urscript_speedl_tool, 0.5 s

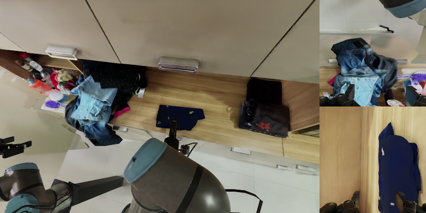R -2 767 209, 15 43 89, -7 90 -42, 66. L -657 551 93, 9 88 47, -98 -1 22, 88. Camera 857, -10 92 38, 99 11 0

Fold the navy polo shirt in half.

speedl(in_tool([0.000, -0.047, -0.029, -0.18, 0.00, 0.00]), a=5) # right
rq_move(1) # right
speedl(in_tool([0.000, 0.000, 0.000, 0.00, 0.00, 0.00]), a=5) # left
rq_move(0) # left
